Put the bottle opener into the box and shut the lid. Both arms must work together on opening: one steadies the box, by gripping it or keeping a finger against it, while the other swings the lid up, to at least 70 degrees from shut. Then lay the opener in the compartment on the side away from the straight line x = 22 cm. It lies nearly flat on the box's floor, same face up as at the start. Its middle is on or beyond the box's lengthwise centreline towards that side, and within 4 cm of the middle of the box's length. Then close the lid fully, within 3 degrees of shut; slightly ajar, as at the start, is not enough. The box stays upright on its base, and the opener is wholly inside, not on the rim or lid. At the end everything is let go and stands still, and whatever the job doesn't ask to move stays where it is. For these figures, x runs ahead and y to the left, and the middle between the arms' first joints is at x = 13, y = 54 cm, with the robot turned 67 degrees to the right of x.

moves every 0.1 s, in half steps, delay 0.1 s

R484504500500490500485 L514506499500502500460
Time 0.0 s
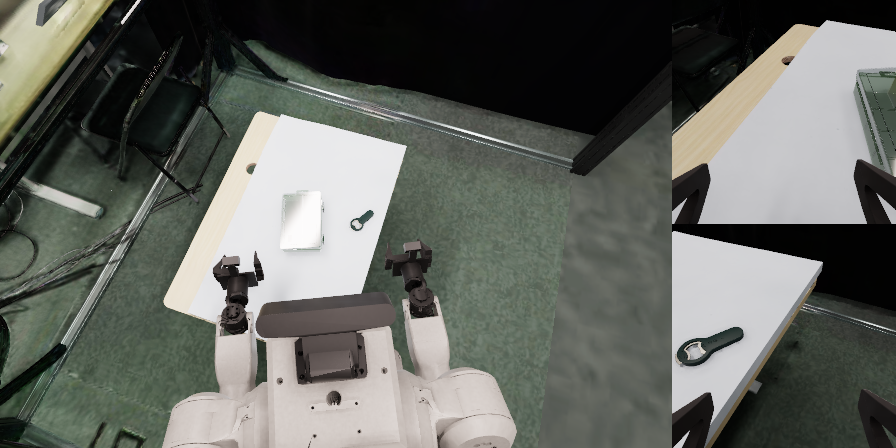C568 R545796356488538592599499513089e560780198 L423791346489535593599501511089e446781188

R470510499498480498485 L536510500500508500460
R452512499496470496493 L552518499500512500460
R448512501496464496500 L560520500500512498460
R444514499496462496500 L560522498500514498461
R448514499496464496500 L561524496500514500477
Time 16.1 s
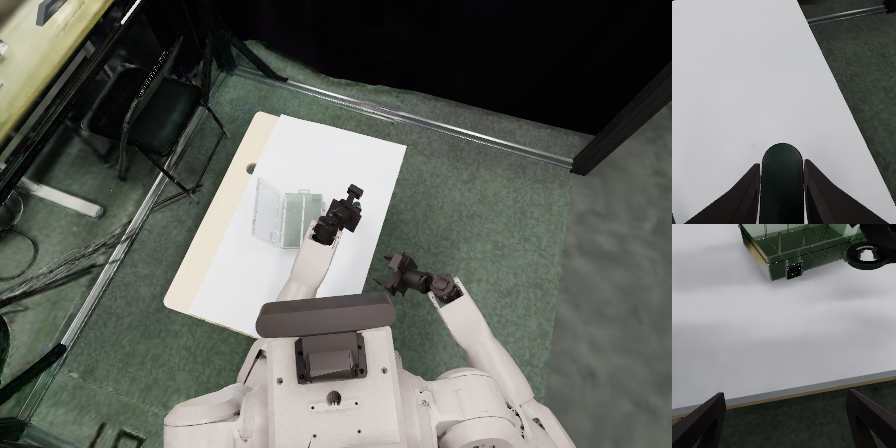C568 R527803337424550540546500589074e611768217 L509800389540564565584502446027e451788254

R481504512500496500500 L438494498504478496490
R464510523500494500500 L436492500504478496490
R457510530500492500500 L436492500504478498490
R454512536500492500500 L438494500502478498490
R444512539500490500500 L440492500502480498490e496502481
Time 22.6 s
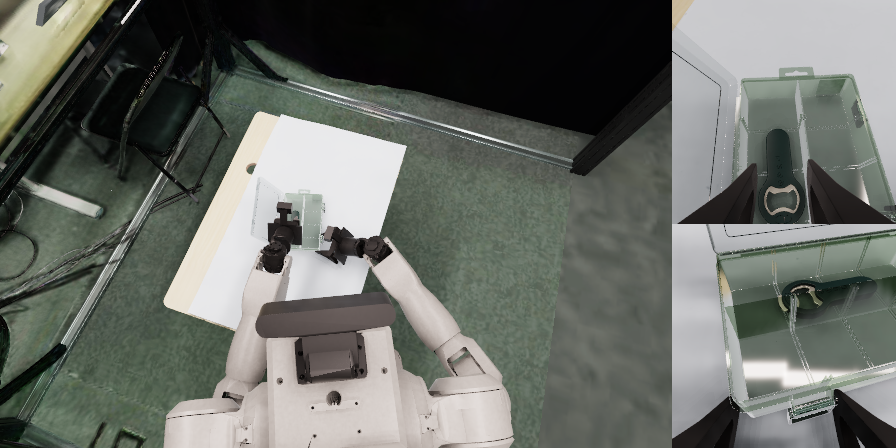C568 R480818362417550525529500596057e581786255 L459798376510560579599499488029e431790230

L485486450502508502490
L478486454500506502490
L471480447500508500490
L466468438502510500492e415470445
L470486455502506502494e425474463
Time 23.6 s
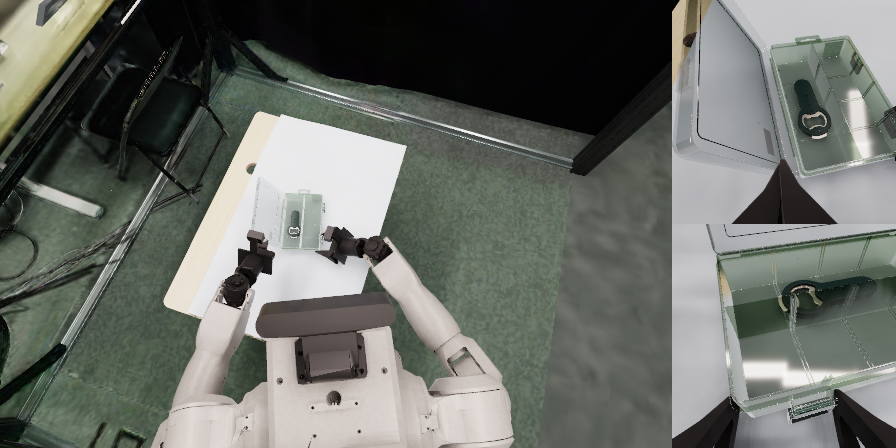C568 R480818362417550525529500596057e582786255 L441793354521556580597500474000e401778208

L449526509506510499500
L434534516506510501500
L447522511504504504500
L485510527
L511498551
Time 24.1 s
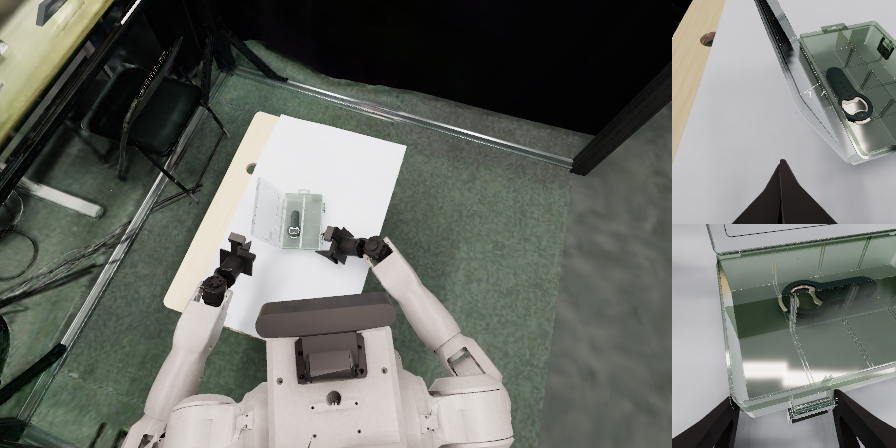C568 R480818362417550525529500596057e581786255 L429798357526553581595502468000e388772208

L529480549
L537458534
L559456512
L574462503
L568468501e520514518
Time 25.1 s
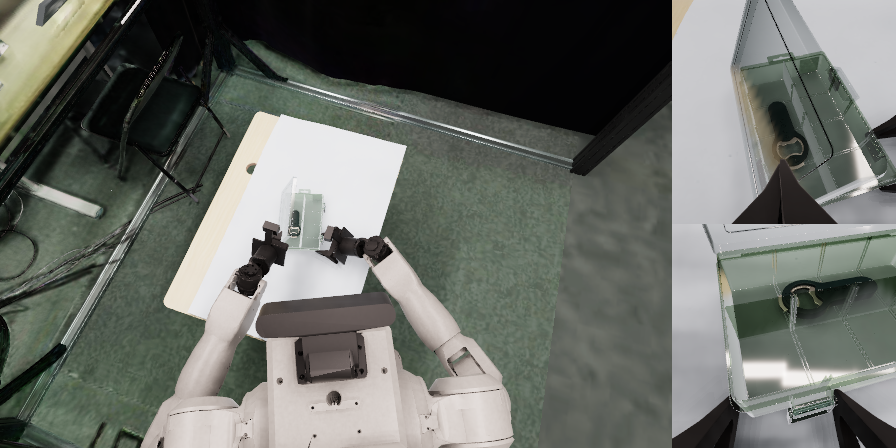C568 R480818362417550526530500596057e581786255 L453793363527554580595501468000e399780219

L554524503e521510512
L542530504e511506511
L528530505
L516530506
L514522503
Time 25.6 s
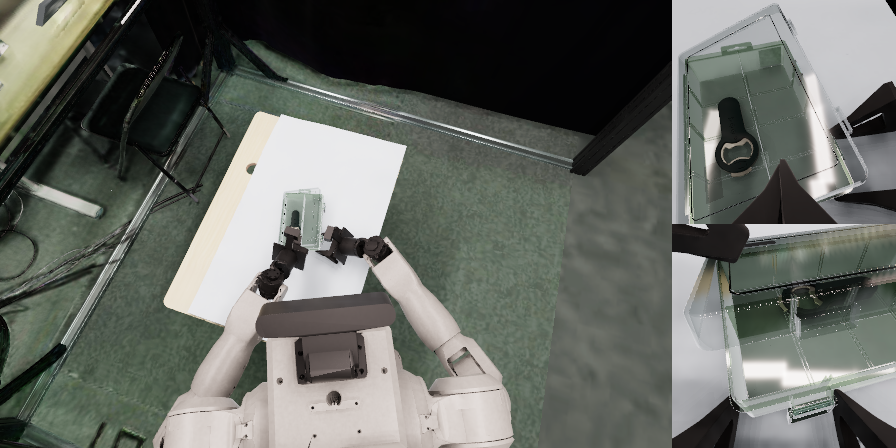C568 R480818362417550526529500596057e581786255 L467800362529553580594500466000e405783221

R500500500500500500518 L516516506
R500500500500500500518 L513512509
R500500502500500500512 L507510511
L505506509
L503502506e493498507
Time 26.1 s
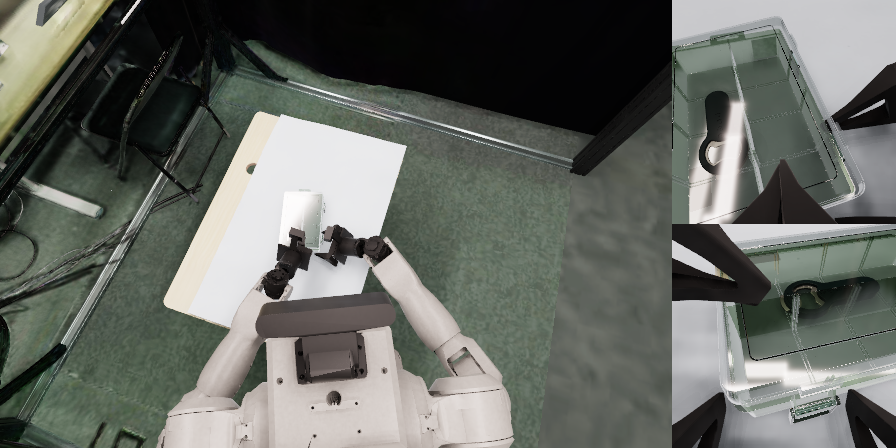C568 R480818362417550525529500596074e581786255 L469806363528553580594500467000e407784222

L502506504e491498507
L500508504
L494512503
L496508504
L496504502
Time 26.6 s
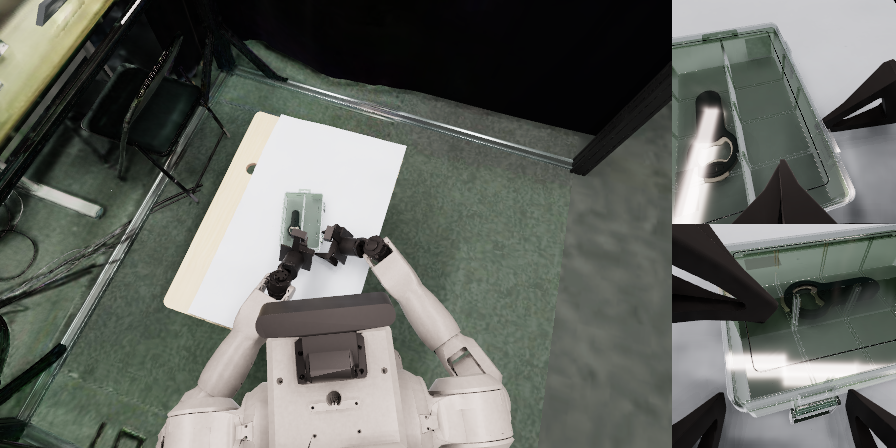C568 R480817362417550525529500596074e581786256 L471807363528552581594500467000e407784223

L496504502
L496504500
L496504500
L496504500
L496504500
L496504500
L496504500
L498504500
L498504500
L498502500
L498502500
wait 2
R517492496 L499480494
R533482489 L499460486
R546460482500500500515 L503438468502502498540
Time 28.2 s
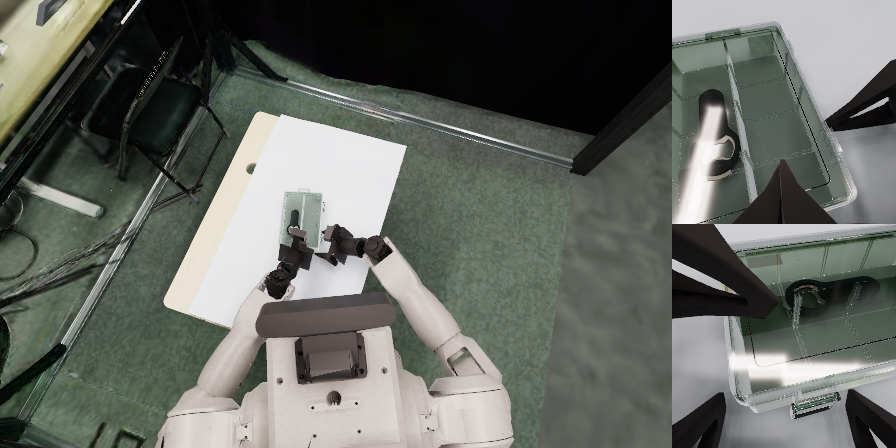C568 R480816362417550525529500596074e582785255 L470807363526554580595502468000e406783222

R560450482500502498515 L510420457505502494540
R552436483500500498509 L512424443503502494540
R538428482 L510430437500502496540
R519454488 L510456457500504496540e480488474
R508484497 L510478483502502496531e485492492
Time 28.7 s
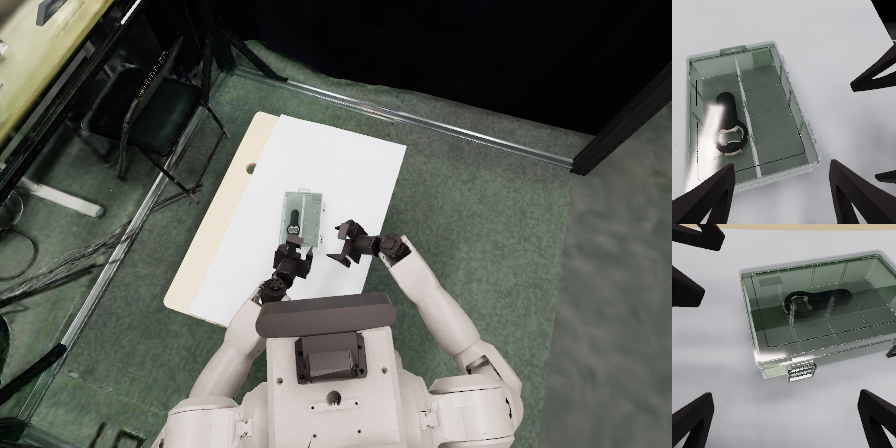C568 R491802359417550526529499596089e592782252 L469792352526554580595502468067e404781215

R502506496 L504490500504500498515
R499506494 L506486505504502496505
R498502496 L510484503504502496500
R500502496 L510484503
L508488501
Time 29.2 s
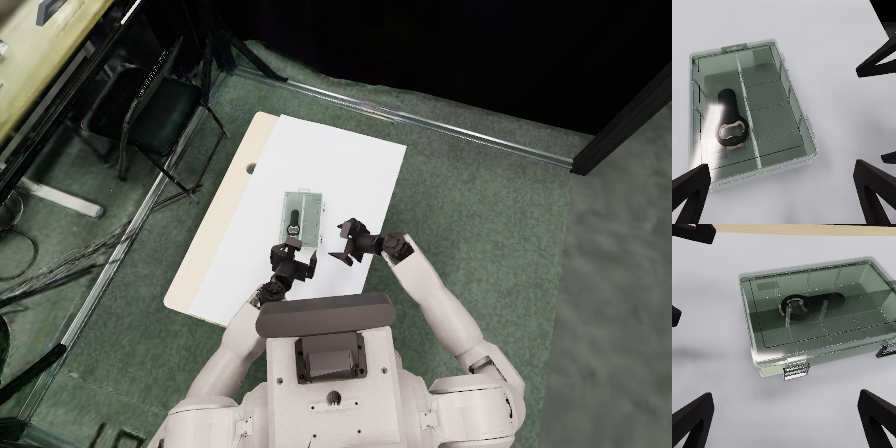C568 R492801359418550526529498596089e593782252 L468792351526554580595502468089e401780214

L504490500
L504494500
hold
hold
hold
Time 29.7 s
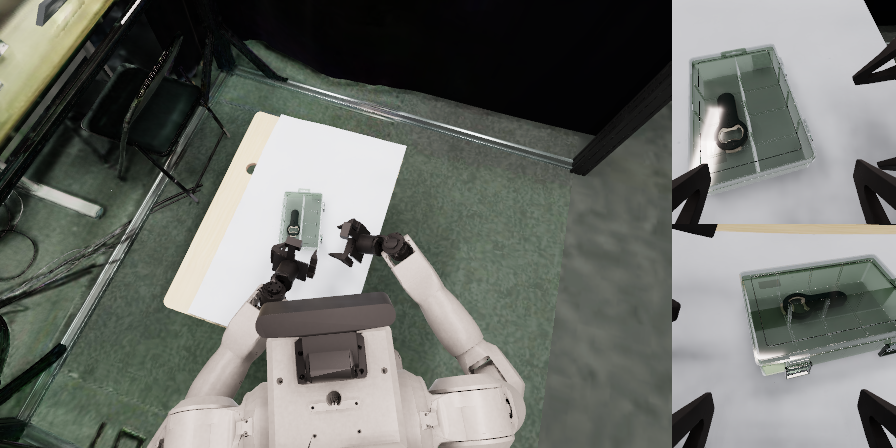C568 R492801358418551526529499596089e593782252 L469791351527553581595502468089e401780214

hold
hold
hold
hold
hold
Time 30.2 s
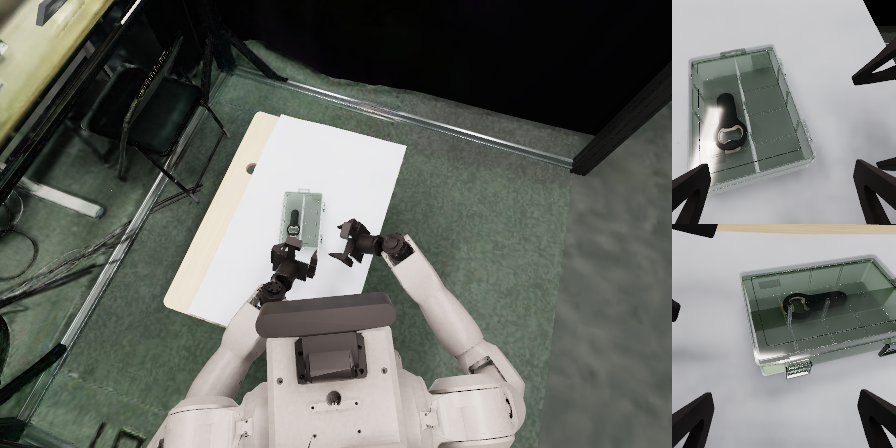C568 R492801358418551526529499596089e593782252 L469791351527553581595502468089e402780214

hold
hold
hold
hold
hold
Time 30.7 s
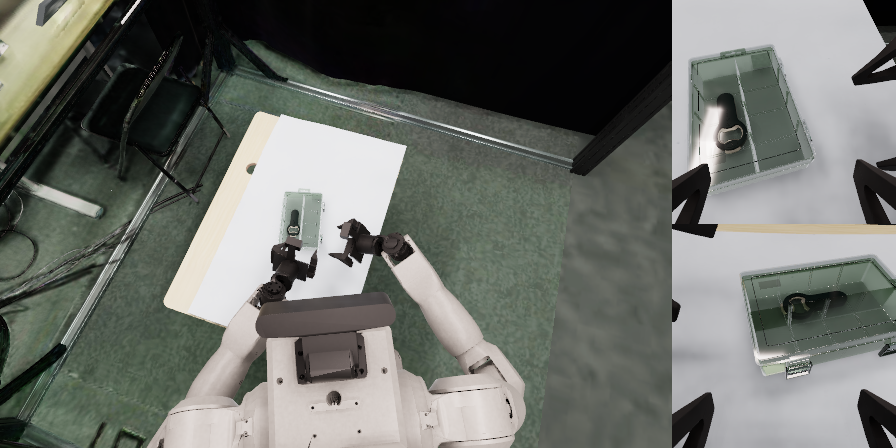C568 R492801358418551526529499596089e593782252 L469791351527553581595502468089e402780214

done
